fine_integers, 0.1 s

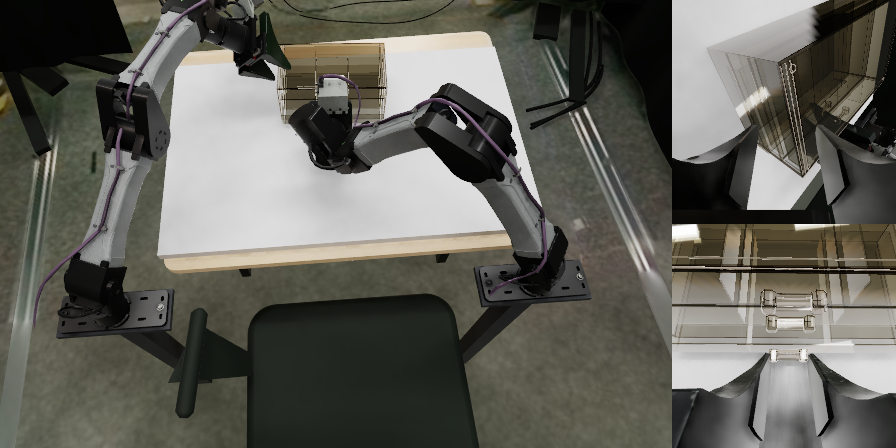R 399 -40 26, 92 -7 -38, -7 -100 3, 35. L 503 73 97, 16 -75 -65, -22 -67 71, 55. Camera -303 -6 921, 45 -2 -89, -7 -100 -1
39875,-4049,2569,25565,-635,17181,3470,50305,7283,9742,22861,-1764,3001,5532

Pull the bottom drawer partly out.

35149,-3968,2579,25713,-694,17119,2405,49279,7964,7019,23626,-1595,2290,5432
